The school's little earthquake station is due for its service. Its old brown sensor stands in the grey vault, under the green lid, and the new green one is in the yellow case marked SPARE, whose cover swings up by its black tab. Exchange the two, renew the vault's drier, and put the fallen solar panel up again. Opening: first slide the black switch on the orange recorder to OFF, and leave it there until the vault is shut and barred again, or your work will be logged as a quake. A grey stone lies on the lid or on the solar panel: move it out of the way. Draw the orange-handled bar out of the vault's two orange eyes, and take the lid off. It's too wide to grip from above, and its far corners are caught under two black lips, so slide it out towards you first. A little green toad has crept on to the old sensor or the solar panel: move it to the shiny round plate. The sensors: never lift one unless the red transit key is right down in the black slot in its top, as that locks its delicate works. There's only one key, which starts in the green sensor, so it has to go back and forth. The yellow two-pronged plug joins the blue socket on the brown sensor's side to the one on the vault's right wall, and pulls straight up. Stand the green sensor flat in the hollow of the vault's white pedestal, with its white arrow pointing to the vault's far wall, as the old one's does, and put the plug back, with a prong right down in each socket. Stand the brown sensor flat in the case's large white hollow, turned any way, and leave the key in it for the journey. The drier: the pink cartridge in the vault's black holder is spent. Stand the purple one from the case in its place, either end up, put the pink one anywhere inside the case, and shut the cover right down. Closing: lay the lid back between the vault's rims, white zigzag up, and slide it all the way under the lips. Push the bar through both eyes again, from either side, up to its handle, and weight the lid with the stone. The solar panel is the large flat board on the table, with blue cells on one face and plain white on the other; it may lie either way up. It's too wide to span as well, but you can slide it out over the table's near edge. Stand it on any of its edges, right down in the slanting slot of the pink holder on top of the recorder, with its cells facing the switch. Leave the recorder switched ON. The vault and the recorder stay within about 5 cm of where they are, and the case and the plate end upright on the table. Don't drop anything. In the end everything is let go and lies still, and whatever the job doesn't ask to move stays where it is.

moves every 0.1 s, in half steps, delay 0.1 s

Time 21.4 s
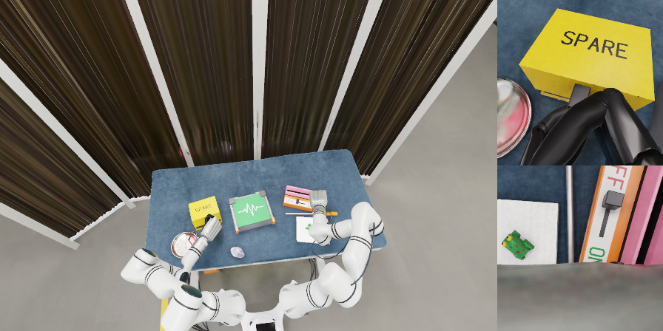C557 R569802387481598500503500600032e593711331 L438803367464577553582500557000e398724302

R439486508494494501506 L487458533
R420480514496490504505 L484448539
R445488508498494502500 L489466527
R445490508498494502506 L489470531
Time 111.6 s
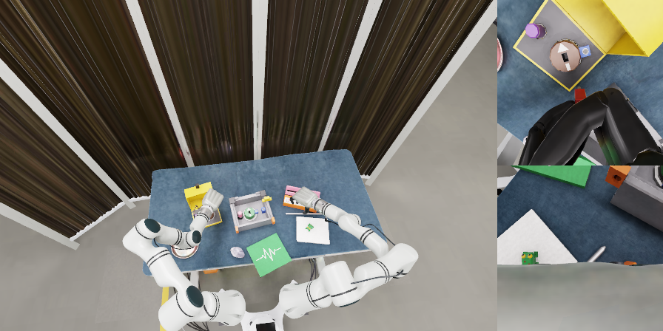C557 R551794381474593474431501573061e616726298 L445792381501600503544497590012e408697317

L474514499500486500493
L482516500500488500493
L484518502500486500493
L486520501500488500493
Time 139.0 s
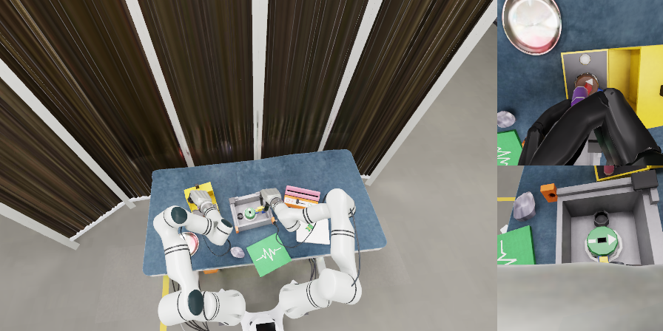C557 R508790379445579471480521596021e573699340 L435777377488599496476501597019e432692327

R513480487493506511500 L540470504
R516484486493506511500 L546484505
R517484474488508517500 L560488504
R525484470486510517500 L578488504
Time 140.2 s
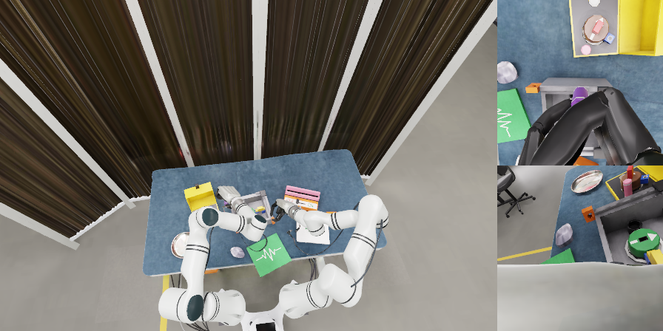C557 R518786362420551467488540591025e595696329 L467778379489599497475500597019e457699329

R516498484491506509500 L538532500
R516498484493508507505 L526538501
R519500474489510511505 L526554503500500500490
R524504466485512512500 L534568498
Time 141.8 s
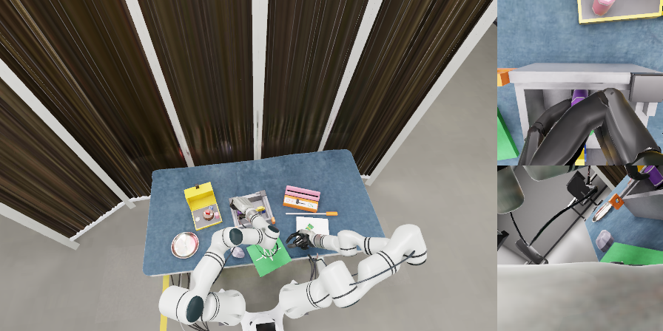C557 R535795332401505491498578563034e618701303 L478804379489599496475501597018e474722320

R525532448470522513505 Le508490499
R521534448473522511500 Le508488499
R520536448471524509500
R513540451471524509500
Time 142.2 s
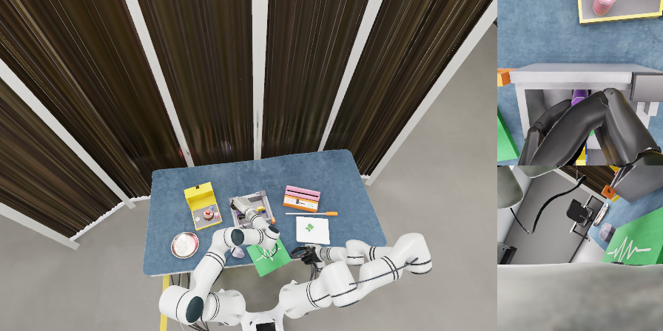C557 R540803320401495510500591542035e620706298 L478804379488599497476501597018e474721320

R509544453471522509500
R496548457471522507500
R486552462471522507500
R472546477471520505500
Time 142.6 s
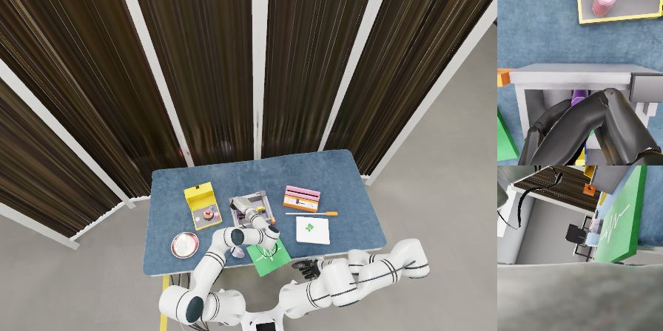C557 R539811312404494526500597525035e619713297 L478804379488599496476501597018e474721320

R467536491476516503500
R468526499484512502500
R484516500492506501500
R485510505494504501500
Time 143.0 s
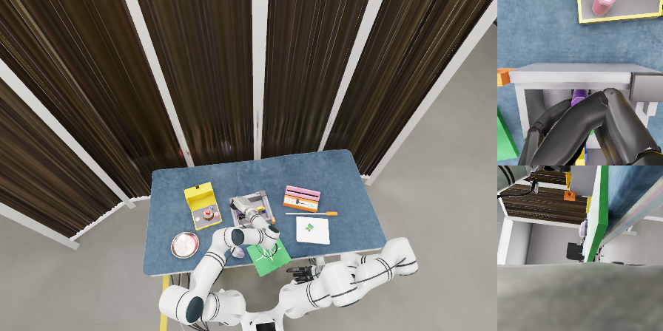C557 R533817311407496536500599511035e617720301 L478804379489599496476501597018e475720320

R485508509492506499500 Le508490499
R483508508492506499500 Le508490499
R485506507492504499500
R487506507494504501500
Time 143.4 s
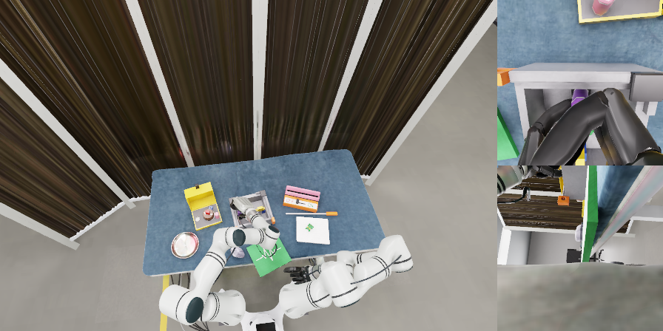C557 R530818312409498541500600505035e615722304 L478804379489599497476500597018e475720320

R489506507494504499500
R487506507494504499500
R487506505496502500500
R496504504
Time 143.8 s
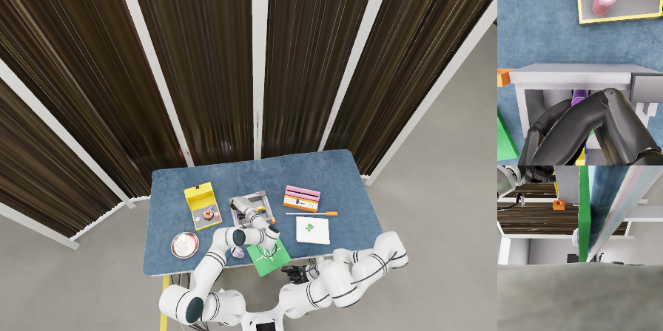C557 R528819313410499544499600500035e613723307 L478804379488599496476501597018e476720320

hold
hold
hold
L500504500
L500510498
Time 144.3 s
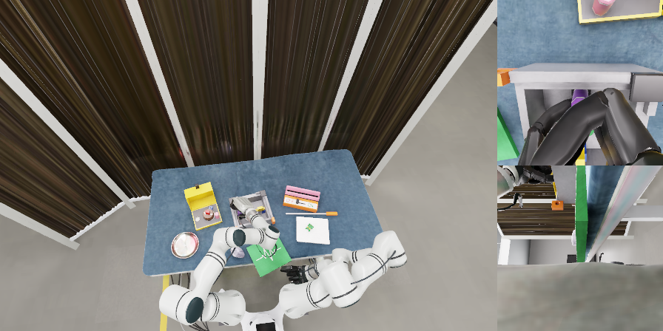C557 R528820313410499543499600500035e613724307 L478804379489599497475500597018e476720320

L500514496
L500514496
L500512500
L500512500
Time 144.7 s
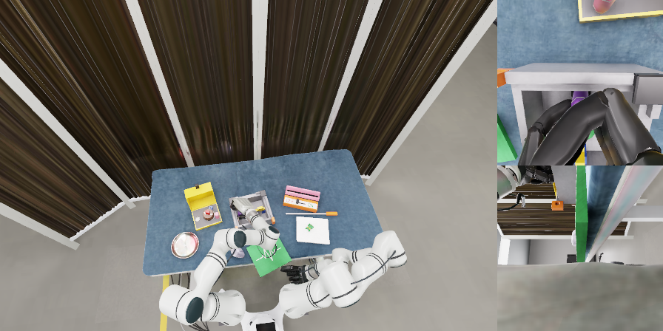C557 R528820313410500543500600500035e613724307 L478806379489599497475500597018e476721319

L498516498
L498518498
L498512496
L498506496
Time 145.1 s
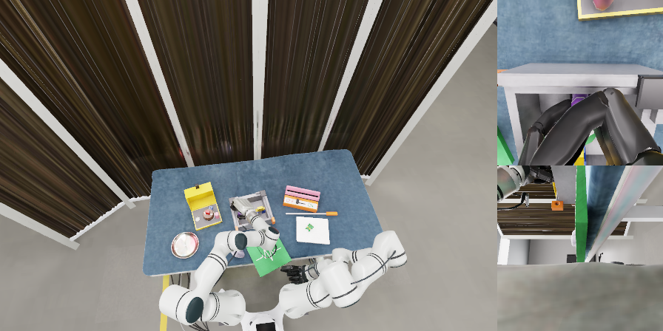C557 R528820313410500543500600500035e613724307 L478809379489599497475500597018e477723318

hold
hold
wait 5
L500500500500500502519
L500500500500500502519
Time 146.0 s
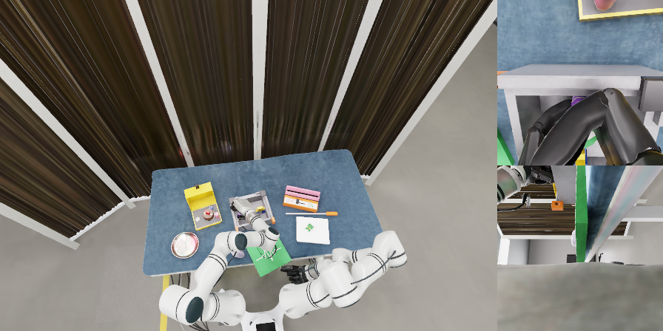C557 R528820313410500543500600500035e613724307 L477809379488599497475500597019e477724318

L502500500500500500510
hold
hold
hold
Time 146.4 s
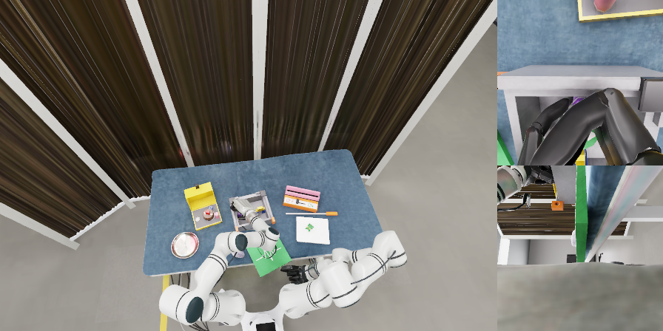C557 R528820313410500543500600500036e613724307 L478809379488599497475500597027e476722318

hold
L500478500
L500458500500502500500
L489426511498506496500
L478408514495510493500
L451398529495510493505
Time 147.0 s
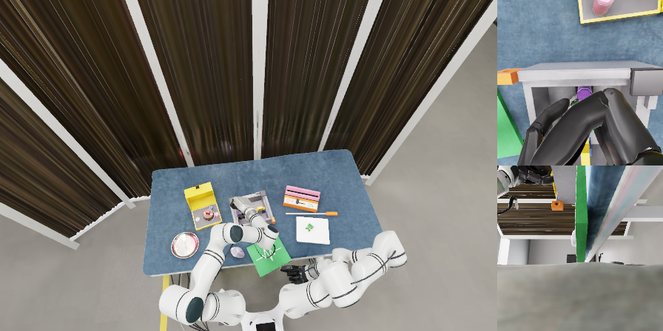C557 R528820313410500543500600500036e613724307 L476797379490599494481504598027e469710324

L438404536493510491505
L423416544493512491506
L415426547493512491505
L419448542495510493506
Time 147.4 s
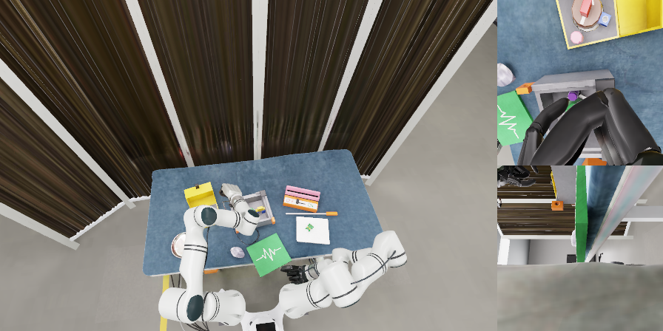C557 R528820313410500543500600500036e613724307 L460778388495599488492512599031e447690328

L432464537497506494505
L439474530495508493500
L456482522496504496500e445488488
L454486521496502496505e449494487
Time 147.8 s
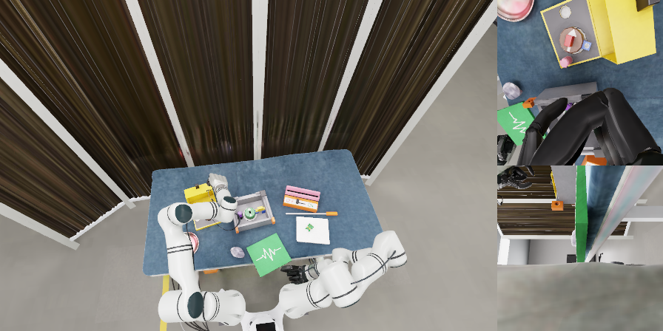C557 R528820313410500543500600500036e613724307 L450773393497599485497515599032e433683326

L447488527497506494505
L428482535497504494500
L454490521
L456498522
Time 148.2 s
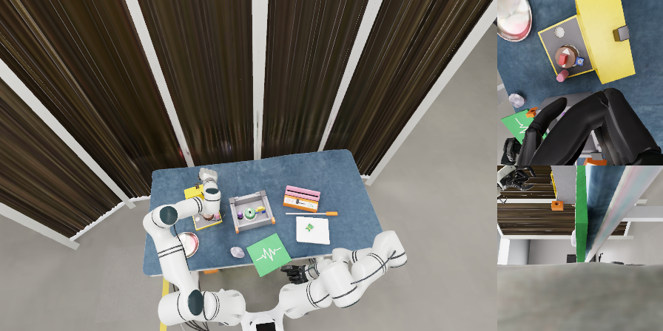C557 R528820313410500543500600500036e613724307 L440771398500598483501517598034e424682323

L445506526
L431504529
L452504519
L467514513
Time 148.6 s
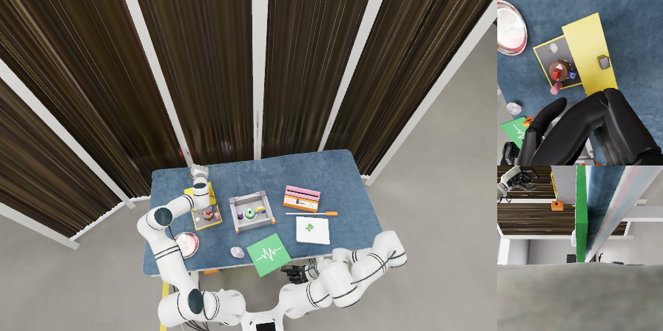C557 R528820313410500543500600500036e613724307 L429772404500598483501517598034e421684322

L473522511
L475528507
L479522506
L481518504
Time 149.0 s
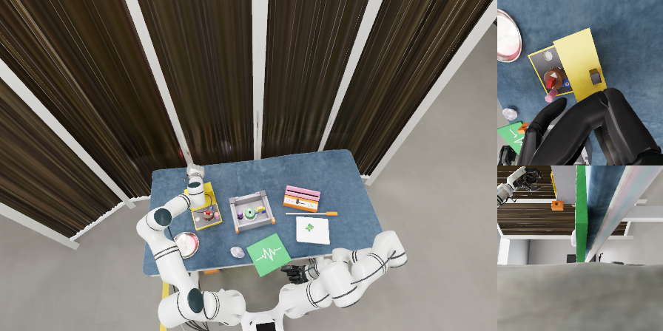C557 R528820313410500543500600500036e613724307 L426775406500598483501517598034e420687322

L486516503
L488516503
L486514503
L486514503
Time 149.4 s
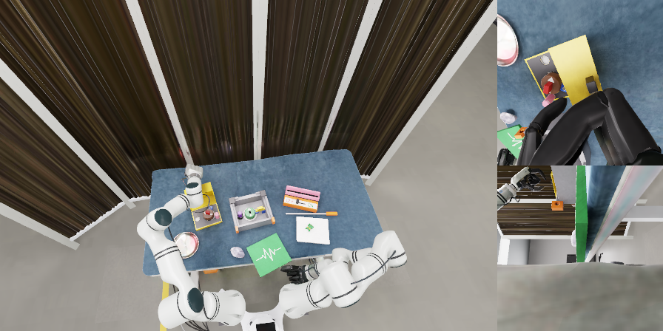C557 R528820313410500543500600500036e613724307 L423778407500598483501517598034e419689322

L488512503
L492508499
L494506497
L496504498
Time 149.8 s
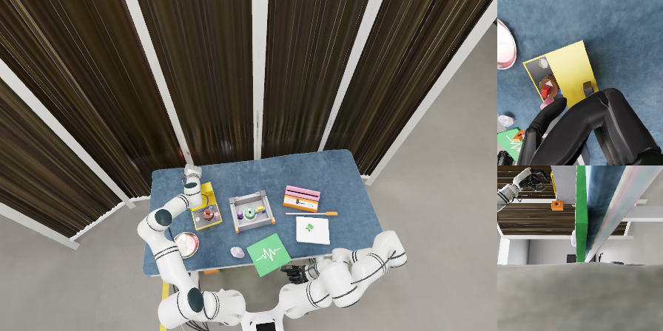C557 R528820313410500543500600500036e613724307 L422779407500598483501517598034e419690323

L496504498
L496504498
L496504498
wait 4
L500514500
L500528500
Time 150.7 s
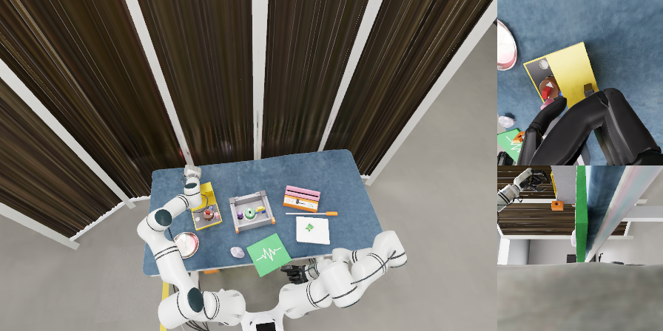C557 R528820313410500543500600500036e613724307 L422781407500598482501518598034e419692323

L500538498
L500540498
L506516483
L512492465
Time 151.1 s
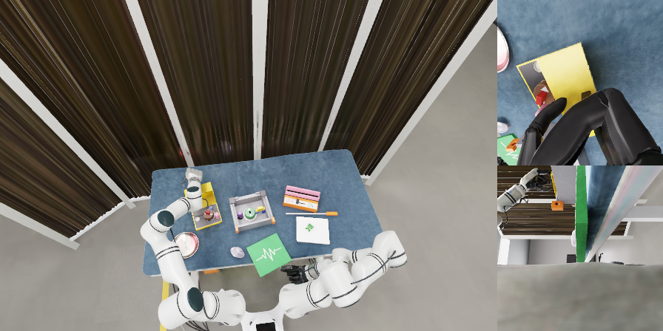C557 R528820313410500543500600500036e613724307 L423787405500598482501518598035e418694323

L515474453
L516470445
L516474443
L516480443
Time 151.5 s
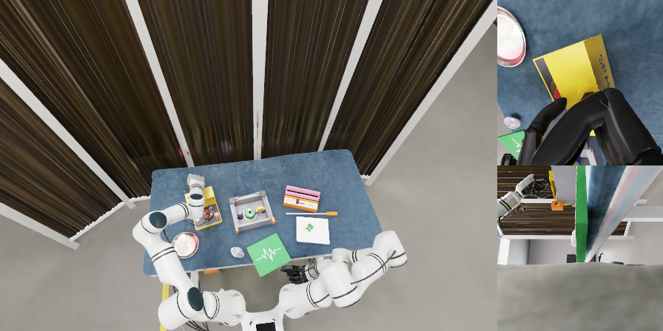C557 R528820313410500543500600500036e613724307 L427783394501598482501518598035e414689320

L518488440
L518492440
L518500440
L518508442
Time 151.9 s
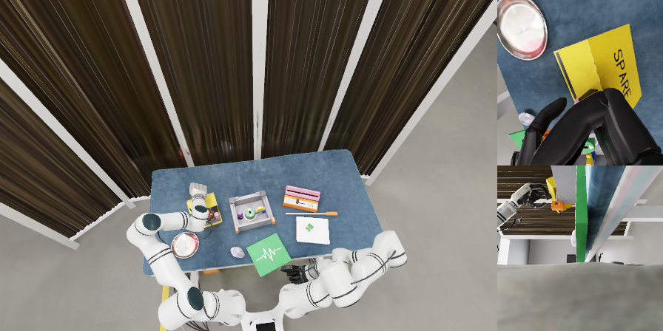C557 R528820313410500543500600500036e613724307 L432782381500598482501518598035e412687318

L518518444
L520526444
L506504477
L493480509
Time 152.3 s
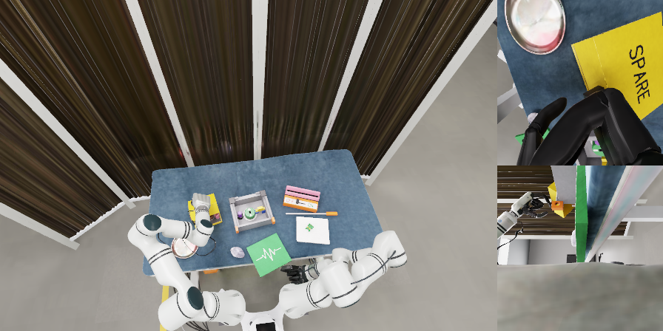C557 R528820313410500543500600500036e613724307 L435786370500598481502519598035e412690318

L486490539
L487516547
L497532514
L506536483
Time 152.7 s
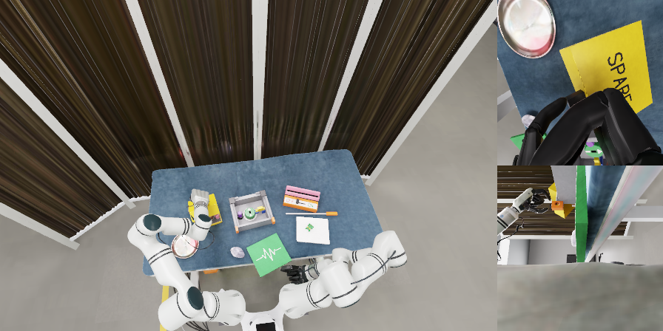C557 R528820313410500543500600500036e613724307 L433788376500598483501517598035e412692319

L512534465
L512530461
L509522471
L506516481
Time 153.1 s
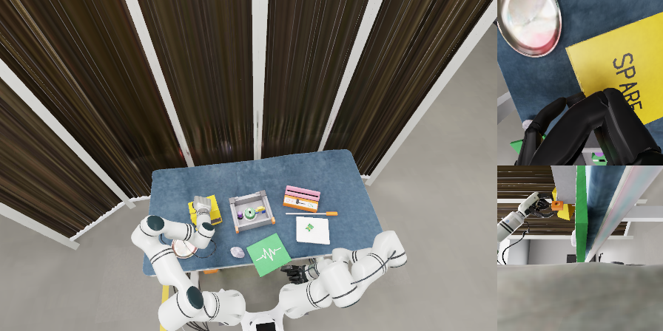C557 R528820313410500543500600500036e613724307 L435793370500598482501518598035e412697320

L504518480
L506520479
L503514486
L503512490
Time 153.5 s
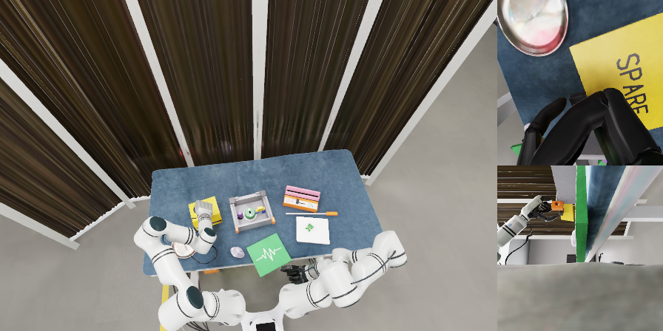C557 R528820313410500543500600500036e613724307 L436796367500598482501518598035e413700320

L503512490
L503512490
L501512492
L501512494
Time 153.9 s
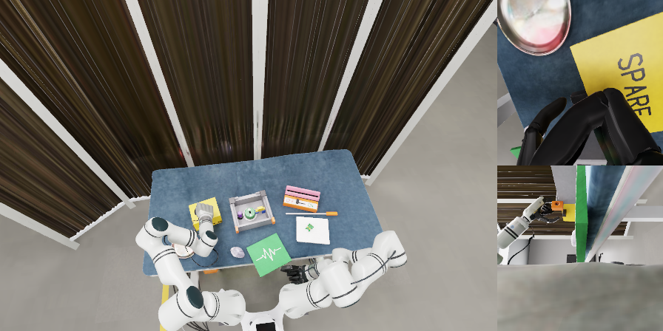C557 R528820313410500543500600500036e613724307 L437799365500598482501518598035e413703321

L500510496
L498506498
L498502500
hold
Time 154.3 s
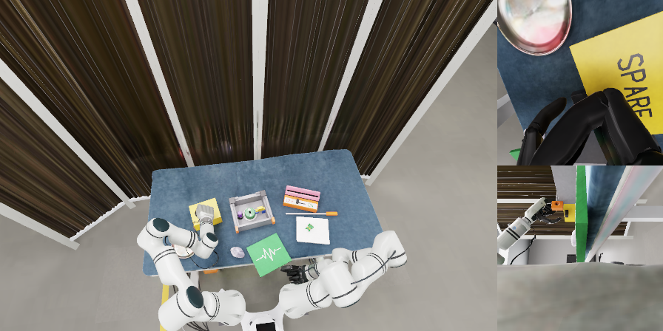C557 R528820313410500543500600500036e613724308 L437800365500598483501517598035e413704321

hold
R485500507
R472500513
R471496511
R475498505
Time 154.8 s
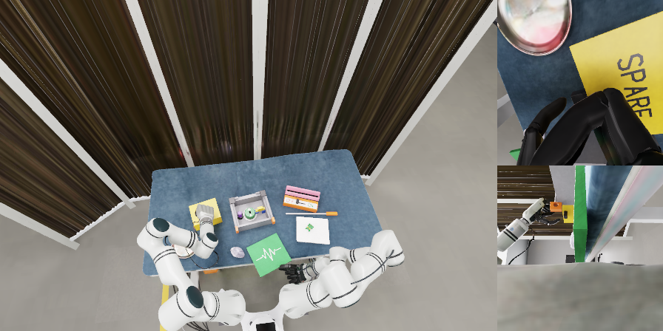C557 R525820316410500543500600500036e611725309 L437800365500598483501517598035e413704321

R479500506
R479498506
R481498506
R483500504
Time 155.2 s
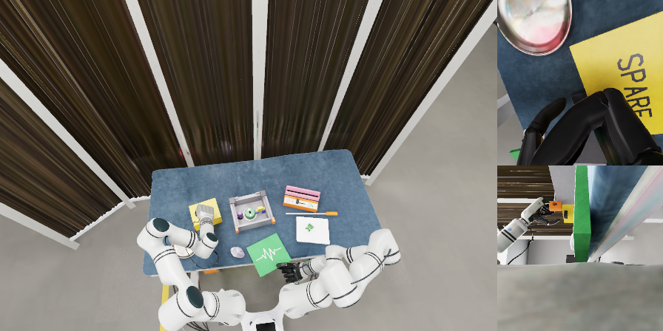C557 R521820317410500543500600500036e610727311 L437800365500598483501517598035e413704321

R483500504
R485500505
R487498505
R492500503500500502460
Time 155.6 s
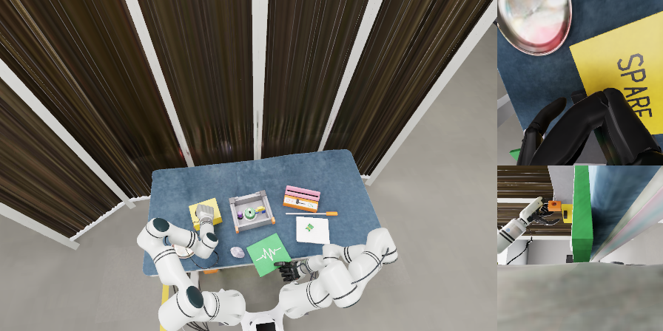C557 R519820318410500543500600500036e609728312 L437800365500598483501517598035e413704321

R496500500500500502460
R496500498498500500492
R496500496
hold
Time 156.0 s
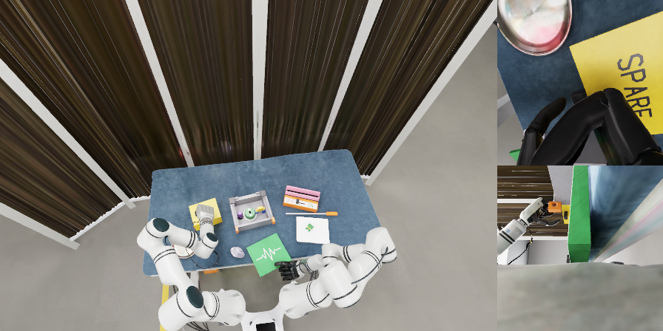C557 R519820318410500543500600500008e608728312 L437800365500598483501517598035e413704321

hold
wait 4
R502482500 L498492500
R502464500 L498482500
R497442512502502500496 L500470502
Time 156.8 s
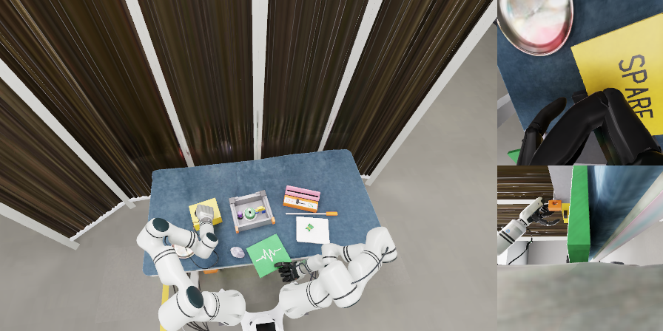C557 R518817317410501544500600499008e609726312 L437799364500598482501518598035e413703321

R494430516504504500496 L502464504
R495446514 L500472504
R494448519504502500496 L499486506
R489440529502506500496 L500494504
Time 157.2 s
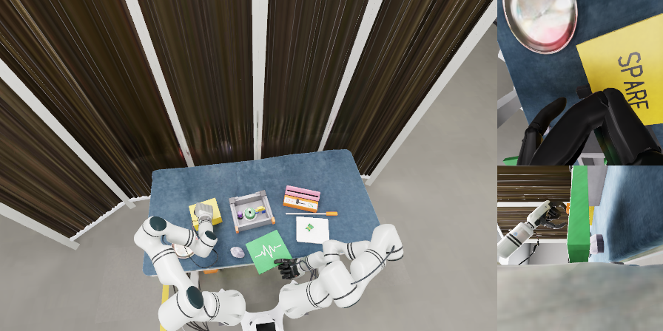C557 R518806319412501547500600499008e610719313 L437794364500598482501518598035e413700320

R482430534 L500496504
R490456521 L500496504
R489460529504502500496 L500496504
R482452540502506500496 L502496504
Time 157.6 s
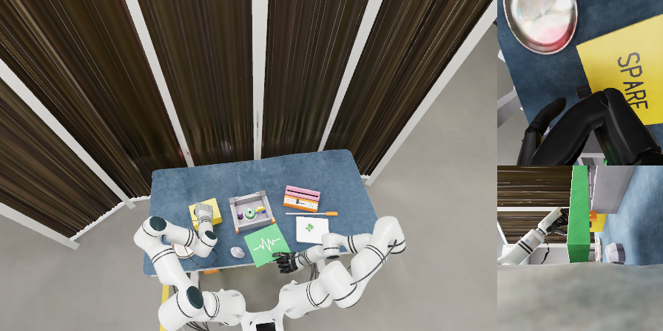C557 R515796324413501550500600498008e609710317 L437794364500598482501518598035e413699320

R475440550504504500496
R485462533
R482468536504500500496
R475464550502504500496
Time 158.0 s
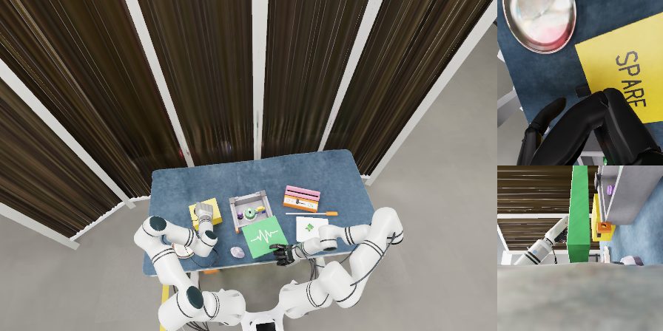C557 R511787332415502553501600498008e604701323 L437794364500598482501518598035e413699320

R467456563506504503496
R478470542
R479482546504502500496
R472484557502504500496
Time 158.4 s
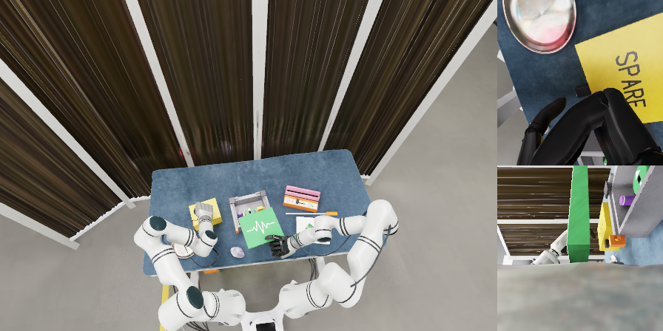C557 R506782342416501555500600498008e598696327 L437794365500598482501518598035e413699320

R465480571504506500496
R475486544
R476508540504502502496
R473528547502504502496
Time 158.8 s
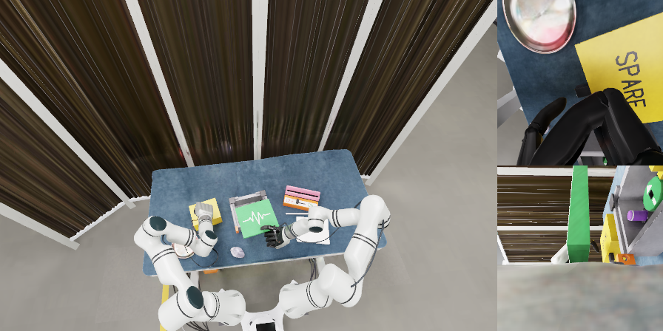C557 R501783352418500557500600500008e593697331 L437794365500598482501518598035e413699320

R470530553
R479518532
R488520519500504500496
R491528511
